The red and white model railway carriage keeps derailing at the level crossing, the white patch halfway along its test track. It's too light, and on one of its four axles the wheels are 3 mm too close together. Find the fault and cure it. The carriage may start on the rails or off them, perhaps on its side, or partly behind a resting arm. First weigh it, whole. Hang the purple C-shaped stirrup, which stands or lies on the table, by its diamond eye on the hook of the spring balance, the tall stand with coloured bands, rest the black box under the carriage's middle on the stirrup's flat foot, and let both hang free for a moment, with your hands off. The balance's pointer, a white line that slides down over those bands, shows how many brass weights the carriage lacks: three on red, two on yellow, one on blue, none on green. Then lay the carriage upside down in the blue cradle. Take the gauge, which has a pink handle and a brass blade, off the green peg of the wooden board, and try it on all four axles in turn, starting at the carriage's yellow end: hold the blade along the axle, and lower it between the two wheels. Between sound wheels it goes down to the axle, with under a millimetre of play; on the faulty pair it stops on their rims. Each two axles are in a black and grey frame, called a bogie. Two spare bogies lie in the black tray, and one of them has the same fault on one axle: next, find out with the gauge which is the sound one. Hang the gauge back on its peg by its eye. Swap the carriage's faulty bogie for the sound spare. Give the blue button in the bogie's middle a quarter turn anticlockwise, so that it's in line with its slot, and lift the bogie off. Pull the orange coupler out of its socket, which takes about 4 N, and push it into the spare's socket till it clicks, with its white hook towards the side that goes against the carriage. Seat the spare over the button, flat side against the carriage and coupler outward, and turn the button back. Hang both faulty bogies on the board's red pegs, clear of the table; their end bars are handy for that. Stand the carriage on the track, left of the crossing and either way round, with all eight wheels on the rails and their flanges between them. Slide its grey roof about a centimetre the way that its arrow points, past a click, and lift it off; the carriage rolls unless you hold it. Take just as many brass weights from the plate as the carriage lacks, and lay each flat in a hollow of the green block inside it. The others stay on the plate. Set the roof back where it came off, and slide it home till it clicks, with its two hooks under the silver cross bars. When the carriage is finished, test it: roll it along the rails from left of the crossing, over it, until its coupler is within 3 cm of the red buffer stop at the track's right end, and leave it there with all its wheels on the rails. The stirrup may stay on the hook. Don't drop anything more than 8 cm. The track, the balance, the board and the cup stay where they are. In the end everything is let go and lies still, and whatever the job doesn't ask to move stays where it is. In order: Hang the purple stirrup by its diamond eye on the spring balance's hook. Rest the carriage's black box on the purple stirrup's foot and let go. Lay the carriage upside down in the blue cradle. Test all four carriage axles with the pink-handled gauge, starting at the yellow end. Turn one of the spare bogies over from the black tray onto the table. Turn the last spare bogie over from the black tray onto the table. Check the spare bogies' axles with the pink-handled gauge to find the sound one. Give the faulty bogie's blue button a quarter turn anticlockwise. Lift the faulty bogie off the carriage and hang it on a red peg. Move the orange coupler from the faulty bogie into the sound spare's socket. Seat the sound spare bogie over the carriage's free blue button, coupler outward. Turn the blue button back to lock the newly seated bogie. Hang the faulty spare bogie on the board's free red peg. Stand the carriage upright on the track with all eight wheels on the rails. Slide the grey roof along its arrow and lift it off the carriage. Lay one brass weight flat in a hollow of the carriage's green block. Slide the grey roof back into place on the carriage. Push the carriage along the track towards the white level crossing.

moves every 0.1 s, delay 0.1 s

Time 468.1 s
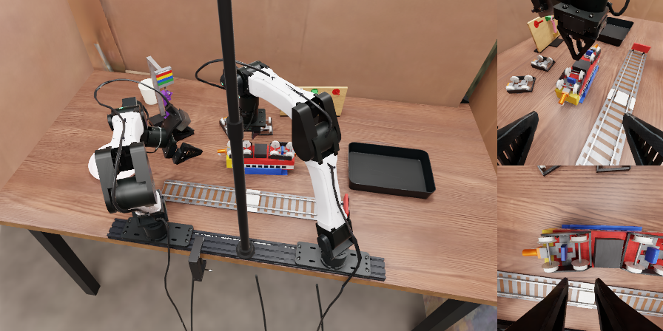C549 R497691448499599512600501499025 L463678430582547531534503406084

R477514506497502500500
R480512505497502500500
R485512505
R489514505
R491515504
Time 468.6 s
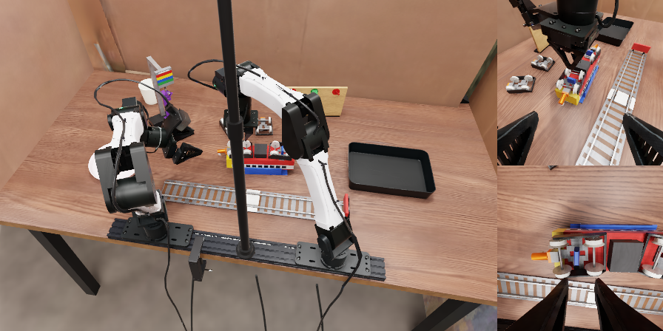C549 R493693449499600508600502498025 L463678430582547531534503406084

R492517504
R495520502
R496520500
R496517499
R496515500
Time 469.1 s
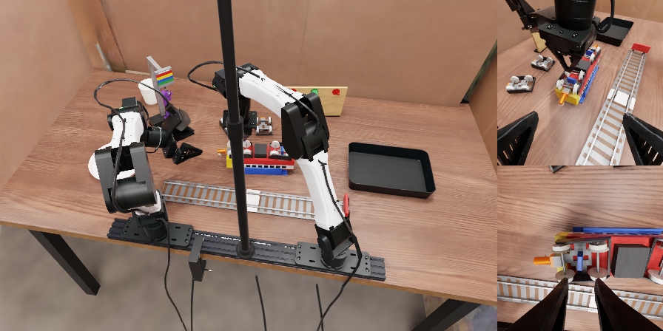C549 R492695450497600510600503498025 L463678430582547531534503406084

R496514500
R496514500
R496514500
R497513500
R498509499
R499504500
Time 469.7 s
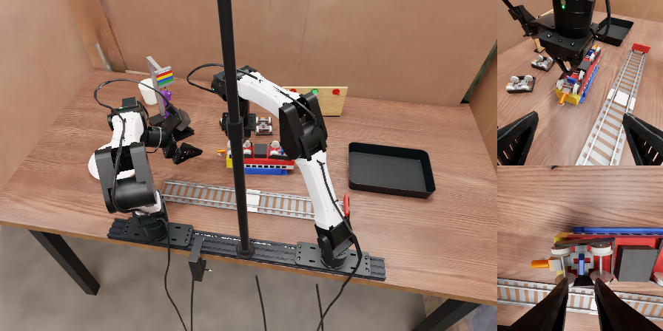C549 R491698449499600508600502498025 L463678430582547531534503406084

hold
hold
hold
R501506502
R501511503502500499500
R503512501
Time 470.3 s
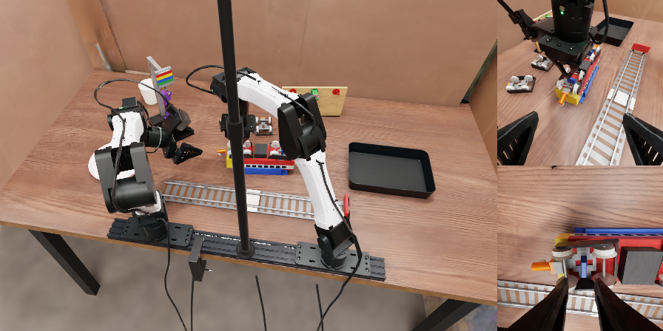C549 R490700450498600509600503497025 L463678430582547531534503406084

R504510500
R503507501
R503507501
R503507500
R503507500
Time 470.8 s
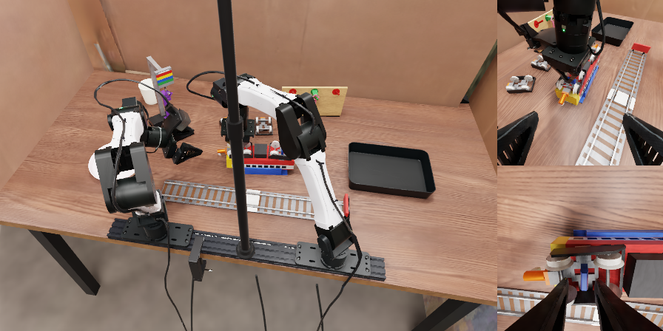C549 R491704450498600509600502497024 L463678430582547531534503406084

R503507500
R502505501
R503503500
R502501501
R503500500
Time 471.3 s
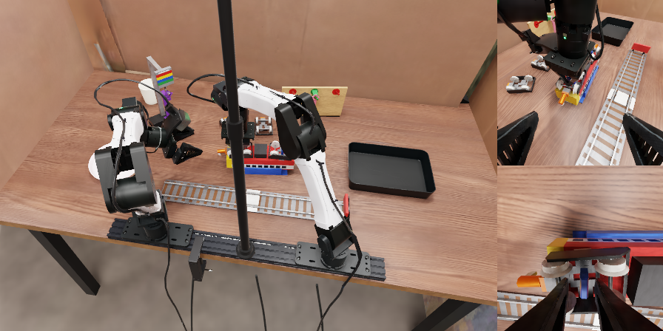C549 R491706450498600509600502497024 L463678430582547531534503406084

R502500501
R502500501
R502500500
hold
hold
R501499500500500500476
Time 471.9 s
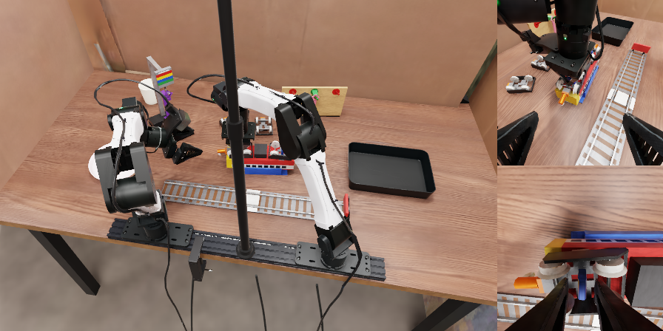C549 R491707450499600509600501497024 L463678430582547531534503406084

R500499500500500500476
R500499500500500500493
R500499500500500500493
R500499500500500500493
R501491502502495502493
R503483505503489504493
R503484504503482503493
R501485503503476503493
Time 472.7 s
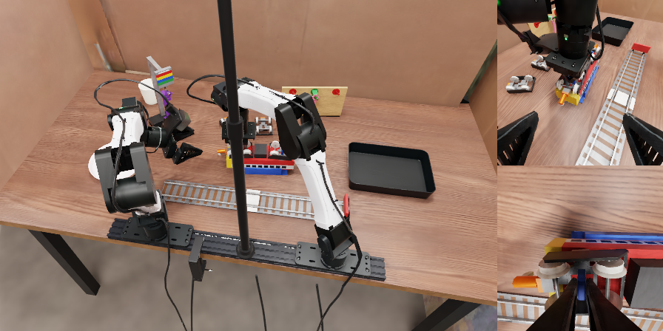C549 R491707450499600510600500504008 L463678430582547531534503406084

R501485502503473503493
R501486502503472503493
R500486502503471502493
R500486502502471502493
R500487502502470502493
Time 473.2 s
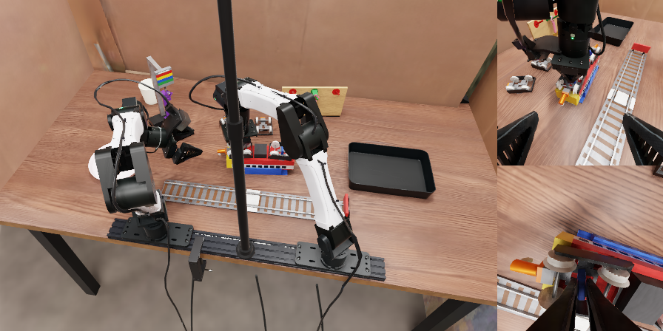C549 R491707450497600509593500536008 L463678430582547531534503406084

R500487502502470502493
R499492504502470502493
R498496506501470501493
R498496505501469501493
R498496505501469501493
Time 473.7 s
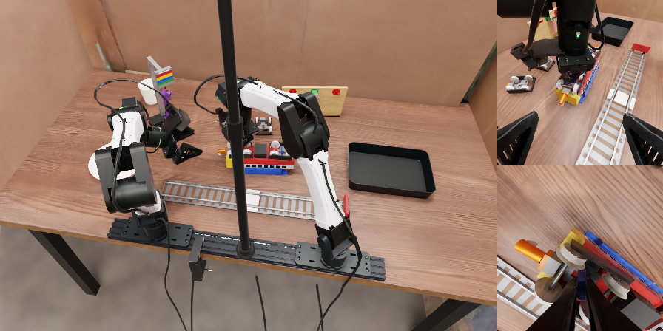C549 R491707450494600507578500562008 L463678430582547531534503406084

R498496505501469501493
R498496505501470502493
R498496505501470502493
R498496505501470501493
R497496505501469501493
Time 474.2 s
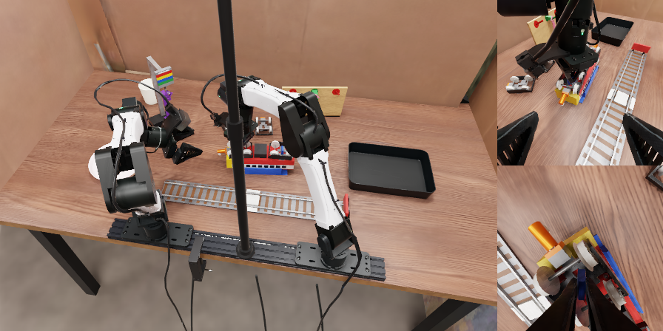C549 R490707449492600504549500587008 L463678430582547531534503406084

R497496505502469502493
R498496505502469502493
R499497504501470502493
R498497505501473502493
R498497505501477502493
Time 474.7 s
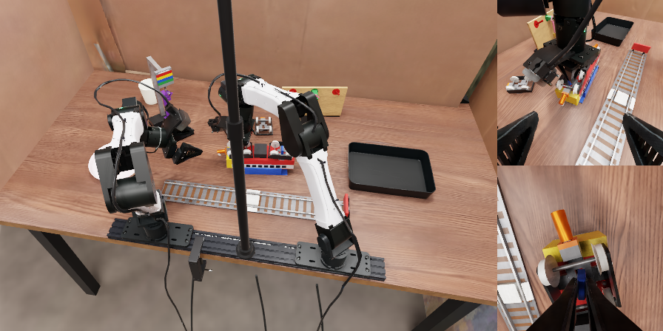C549 R490707448492600502520499598008 L463678430582547531534503406084

R498497505501484502493
R498497506501490502493
R499498504501494501493
R500499502500497501493
R500499502500498500515
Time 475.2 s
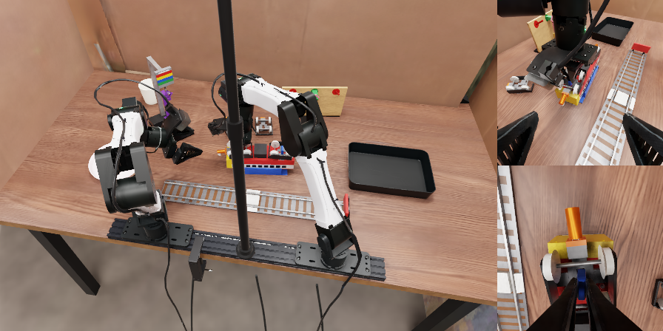C549 R490707448492600501505499600008 L463678430582547531534503406084

R501499502500498501515
R501499503500498501512
R501499502
R501499502
R501499502
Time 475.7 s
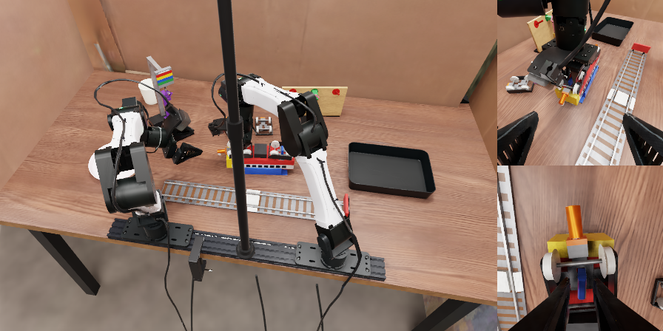C549 R491707448493600502504499600022 L463678430582547531534503406084

R500485503502499503500
R498472504504499504500
R499469503502500503500
R500469503500500502500
R499476504
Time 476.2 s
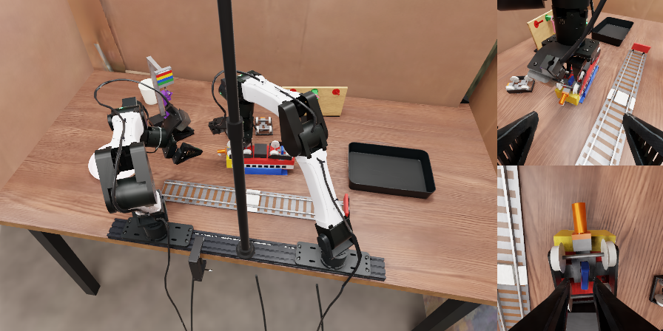C549 R492703447494600500503500600022 L463678430582547531534503406084

R497487506502500503500
R497495503
R497495503
R497495502
R497495502
R497496502
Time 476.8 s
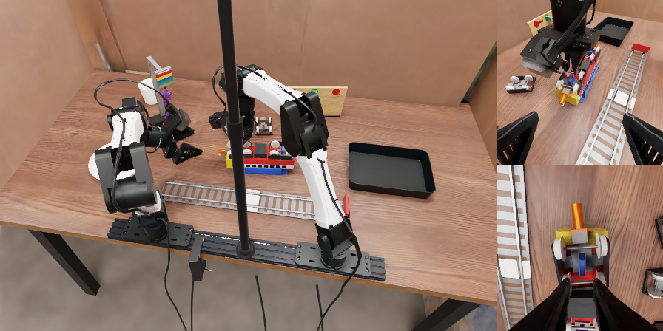C549 R492699448493600501503499600022 L463678430582547531534503406084

R498497501
R499498500
R499498500
hold
hold
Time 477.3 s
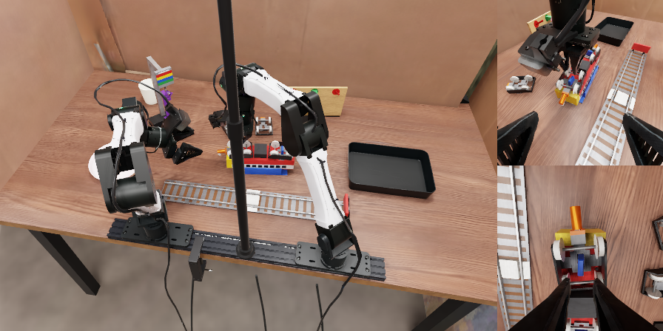C549 R491698448492600501503499600022 L463678430582547531534503406084

hold
hold
R501498498499507501540
R503497496498513502540
R503497496497520503540
R504498495496525504524
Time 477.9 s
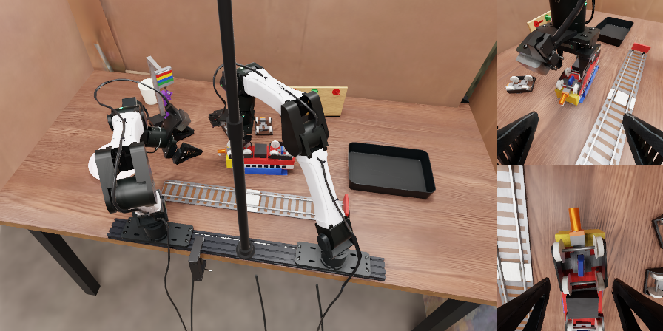C549 R491699448491600500510501599071 L463678430582547531534503406084

R503498495496528504513
R503495495495530505500
R502493496495530505500
R502493496495531505500
R502494496495531505500
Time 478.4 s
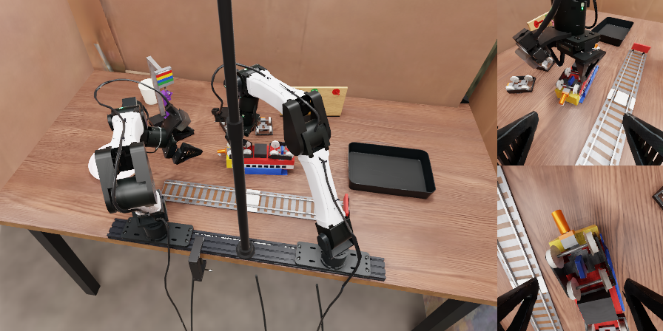C549 R492700449486599497541508591084 L463678430582547531534503406084

R502494495495531505500
R502493495494531504500
R503493495494531504500
R503493495494530504500
R503493495494530505500
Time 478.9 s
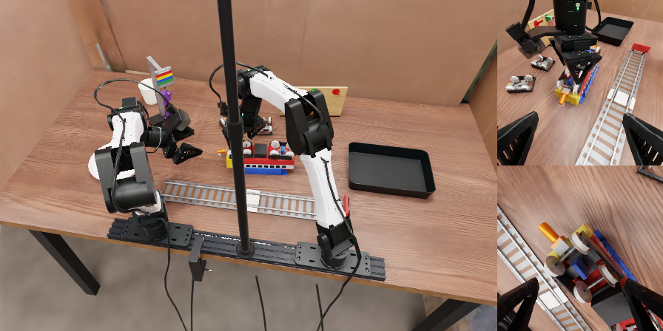C549 R492700449481598496569516570084 L463678430582547531534503406084

R503493496493530505500
R502493495493531504500
R502494495493531504500
R502494495493530504500
R503494495492530504500
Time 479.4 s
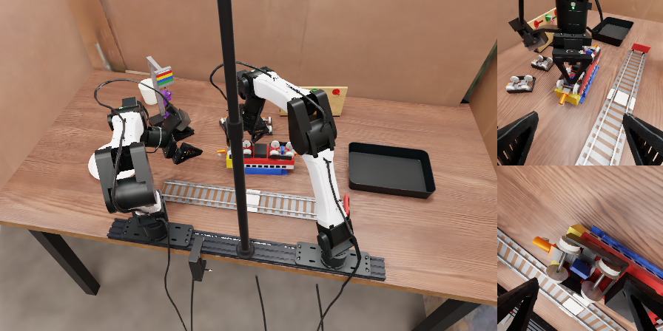C549 R492701450475597495588524541084 L463678430582547531534503406084

R503494496492530504500
R503494496492530504500
R502494496491530504500
R503494495491530504500
R503494496491530504500
